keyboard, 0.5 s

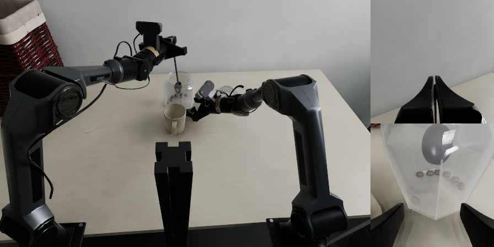R 35 624 645, -73 48 48, 55 0 84, 79. L -36 379 704, 43 8 90, 90 -15 -42, 3. Camera 651, 1 75 66, 100 -2 0

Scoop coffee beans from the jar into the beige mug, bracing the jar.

L> a20 f45 w5 k6 q4 l15 x3
